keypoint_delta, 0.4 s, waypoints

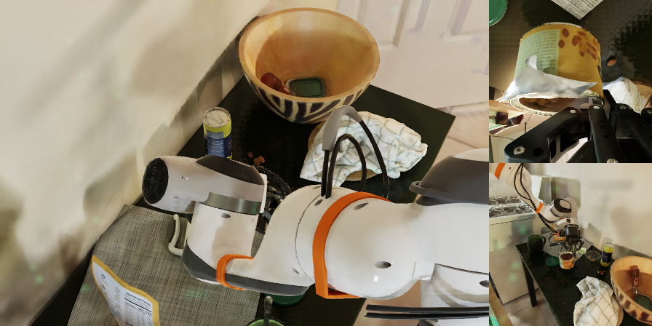R 70 959 677, 59 70 39, -49 -8 87, 8. Camera 1049, 0 78 62, 100 0 0

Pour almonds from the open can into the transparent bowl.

R510536503510489500517493486
